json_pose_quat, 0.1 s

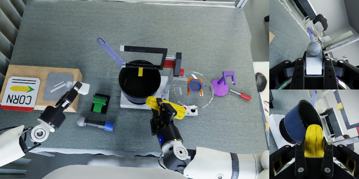R 365 -108 201, 91 26 -34, 41 -37 83, 42. L 416 184 225, 89 -42 -19, -7 -53 85, 31. Camera 122 -36 988, 36 1 -93, 4 -100 0
{"right": {"position": [0.365, -0.108, 0.201], "rotation": [0.225, 0.636, 0.513, 0.530], "gripper": 0.042}, "left": {"position": [0.416, 0.184, 0.225], "rotation": [0.430, 0.737, 0.227, 0.469], "gripper": 0.031}}

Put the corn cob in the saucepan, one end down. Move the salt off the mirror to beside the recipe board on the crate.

{"right": {"position": [0.376, -0.096, 0.215], "rotation": [0.233, 0.630, 0.505, 0.542], "gripper": 0.000}, "left": {"rotation": [0.429, 0.738, 0.227, 0.469], "gripper": 0.000}}
